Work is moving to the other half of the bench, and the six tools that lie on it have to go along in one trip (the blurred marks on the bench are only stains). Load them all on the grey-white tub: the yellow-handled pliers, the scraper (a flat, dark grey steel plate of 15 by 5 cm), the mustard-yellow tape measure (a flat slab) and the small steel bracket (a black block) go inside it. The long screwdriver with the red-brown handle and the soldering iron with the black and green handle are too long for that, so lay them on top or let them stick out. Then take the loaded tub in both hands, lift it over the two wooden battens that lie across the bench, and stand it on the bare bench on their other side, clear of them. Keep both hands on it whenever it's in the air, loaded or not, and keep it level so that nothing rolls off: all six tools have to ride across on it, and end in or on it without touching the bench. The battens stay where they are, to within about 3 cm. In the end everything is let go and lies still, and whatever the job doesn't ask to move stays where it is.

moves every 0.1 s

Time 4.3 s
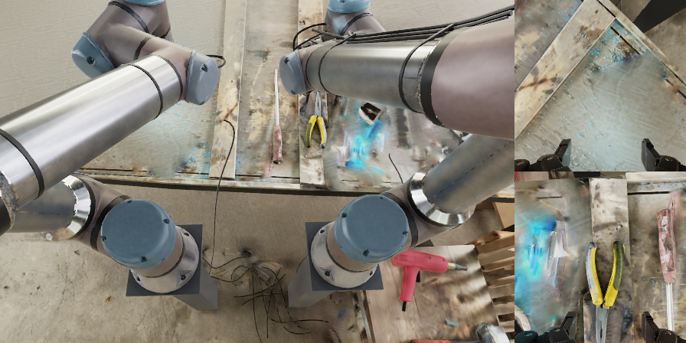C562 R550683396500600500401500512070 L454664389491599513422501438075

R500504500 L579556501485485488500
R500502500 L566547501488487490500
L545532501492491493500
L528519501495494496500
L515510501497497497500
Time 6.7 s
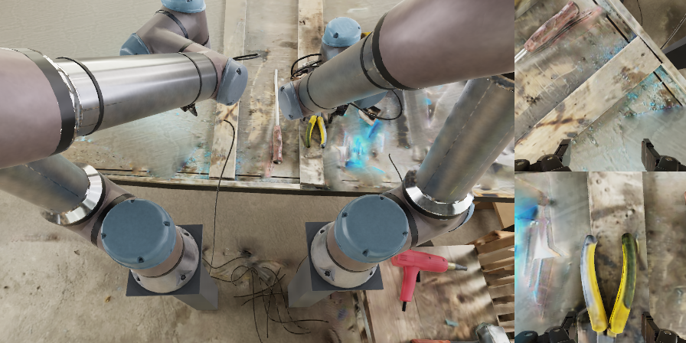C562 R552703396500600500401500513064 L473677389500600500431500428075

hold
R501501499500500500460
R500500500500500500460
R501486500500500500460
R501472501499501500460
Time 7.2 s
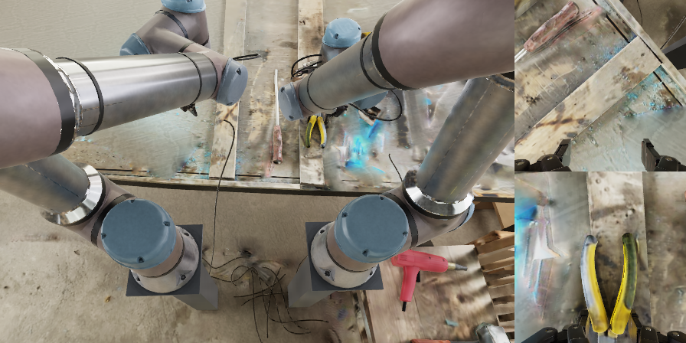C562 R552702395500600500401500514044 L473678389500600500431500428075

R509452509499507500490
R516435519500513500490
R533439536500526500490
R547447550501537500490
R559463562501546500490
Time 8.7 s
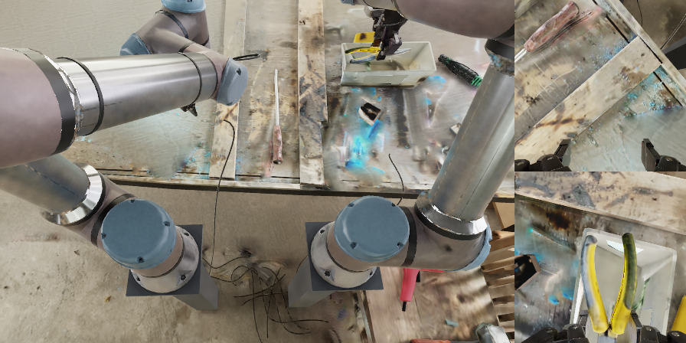C562 R600683445500600500488500599044 L473678389500600500431500428075

R522499523500517500490
R512499512500509500490
R506498506500505500490
R503498503
R501498502
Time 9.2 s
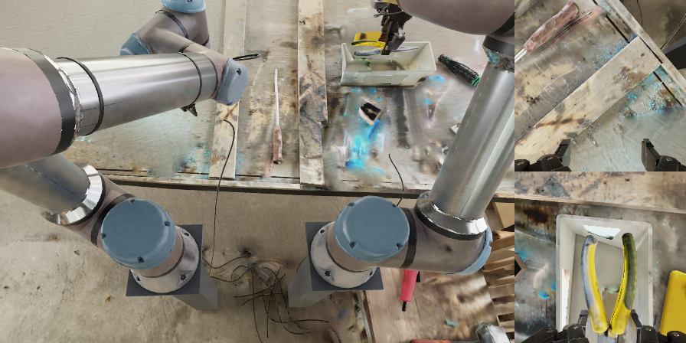C562 R605683449500600500500500600044 L473678389500600500431500428075

hold
hold
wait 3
R501516498
R503531496
R504548494
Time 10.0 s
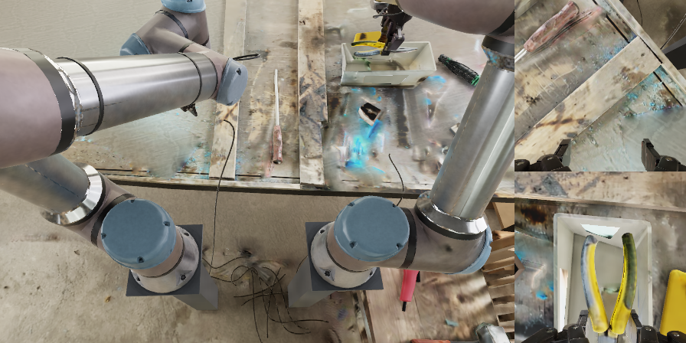C562 R605686449500600500500500600044 L473678389500600500431500428075

R505559493
R504555494
R503549496
R502534497
R501522498
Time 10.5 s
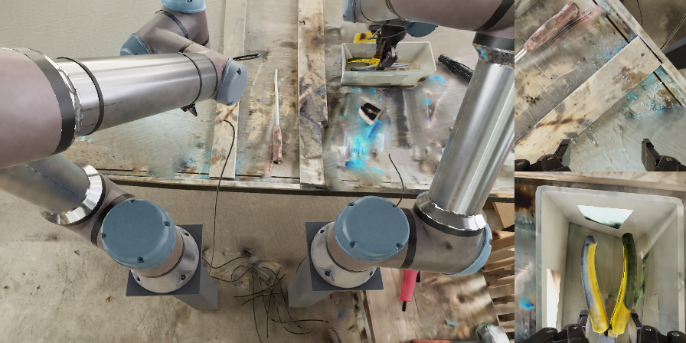C562 R606700448500600500500500600044 L473678389500600500431500428075

R501513498500500500514 L514501502
R500507499500500500508 L528502504
R500503499500500500508 L554503507
R500501499500500500508 L575504511
R500484500500500500507 L593505513
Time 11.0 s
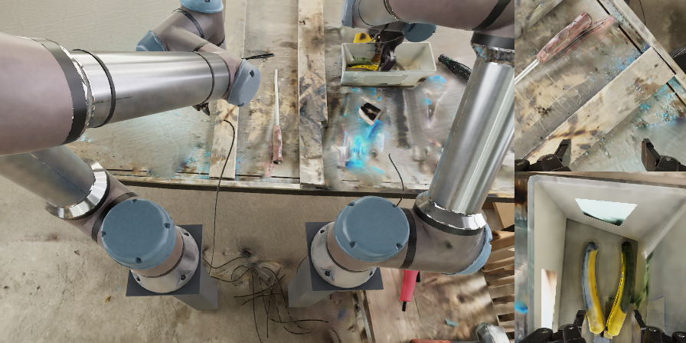C562 R606703448500600500500500600051 L484678390500600500431500428075

R500469499 L605505514
R507445492499503500500 L612506514
R515423487500506500500 L615506514
R535430467500516500518 L617506514
R554443448501524500518 L617506515
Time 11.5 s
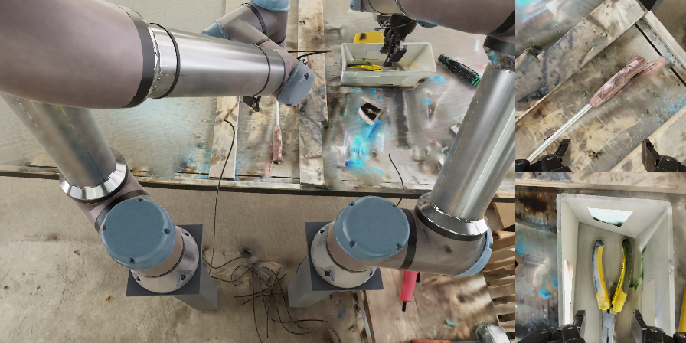C562 R610689444500600499505501600052 L517680394500600500431500428075

R569460433501532500518 L618506515500499500500
R578474422500536500518 L617507514
R583481417500538500506 L617507514
R585485415500539500500 L617507514
R586487414500540500500 L617507514
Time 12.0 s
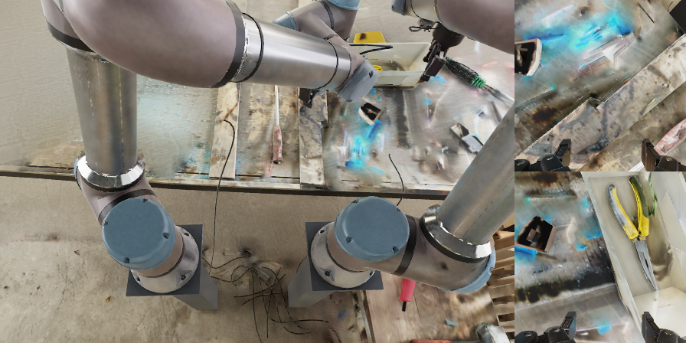C562 R633682421500600499540501592071 L552682399500600500431500427075

R586487414501540500500 L617507514
R586487414501540500500 L614507514
R586487414501540500500 L611507514
R585488415500540500500 L594506512
R583488417500539500500 L578505509
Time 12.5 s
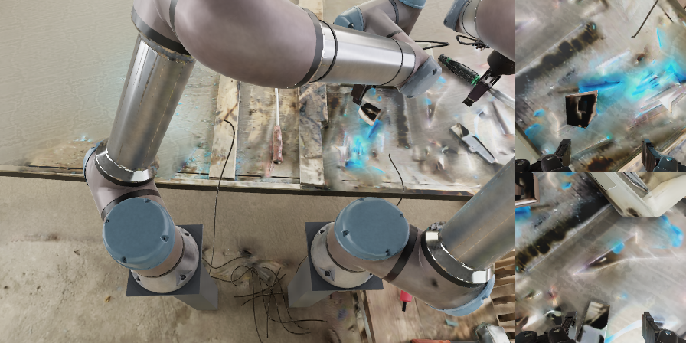C562 R658679395500600500574500567070 L585683403500600500431500427075

R570489429500533500500 L553504506
R559490441500528500500 L533503503
R540492460500519500500 L518502502
R525494475500512500500 L508501501
R513496487500506500500 L504501500
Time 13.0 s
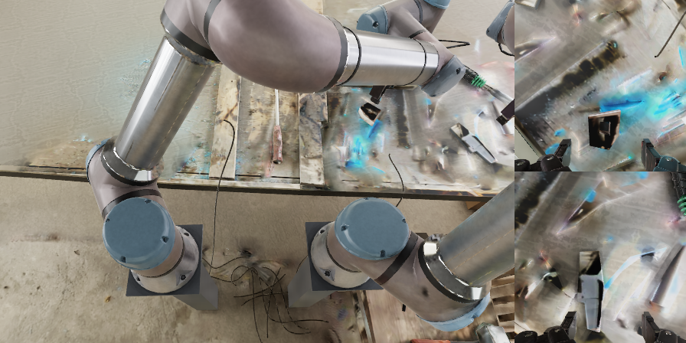C562 R674677379500600500589501546070 L595684404500600500431500427075

R506496494
R502497498
R500497501
R498498502
R498498503
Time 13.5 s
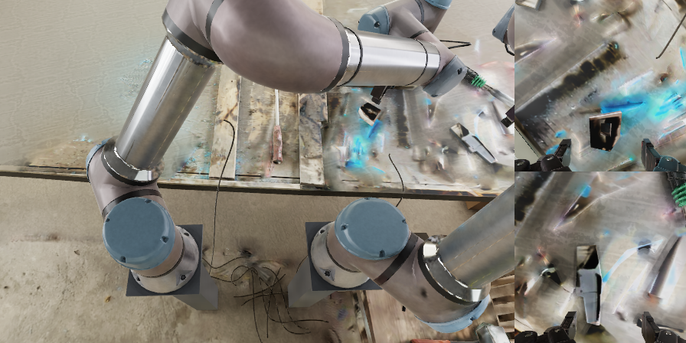C562 R676677377499600500590501543070 L596684404500600500431500427075

R498499503
R498499503
R498500502
hold
L500498501
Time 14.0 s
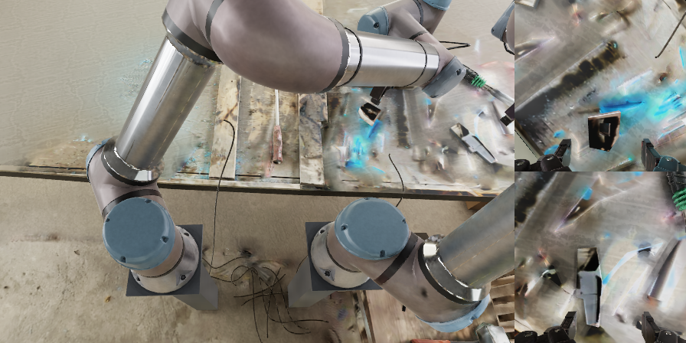C562 R675676378500600500590500544070 L595685403500600500431500427075

L500498501
hold
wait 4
R491509500 L501512500500499500500
R481517500 L500524500
R473523501 L500542499
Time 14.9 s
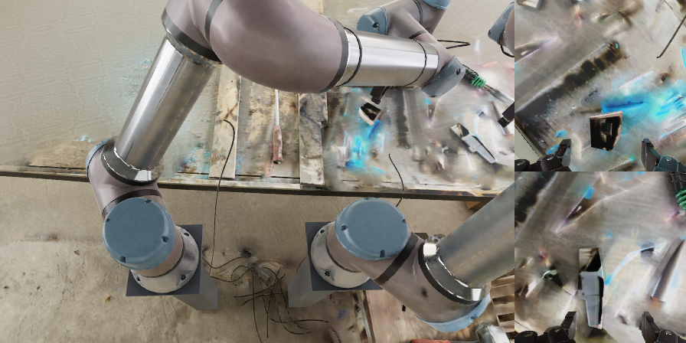C562 R674678378500600500590501544070 L596686404501600500432500427075

R468526502500501500500 L499559498500498501500
R475520502 L499560498
R482514502 L499557499
R490507501 L499548499
R495503501 L499541499
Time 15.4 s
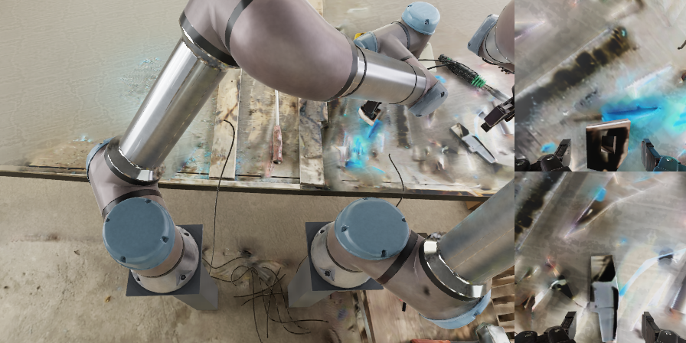C562 R667684378499600500590501543070 L596701404500600500433500426075

R497501501 L499529499
L499520499
L499513499500500501460
L499508499500500501460
L499505499500500501460
